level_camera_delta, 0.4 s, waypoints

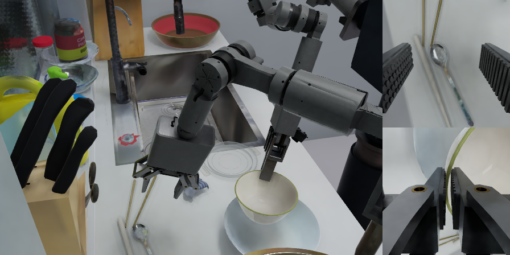R 164 554 591, -25 91 -32, -10 -35 -93, 4. L -62 542 532, -28 93 25, 96 28 2, 59. Camera 676, 0 59 81, 100 0 0

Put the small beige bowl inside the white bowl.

R510550476500489499496 L500500500500500500501
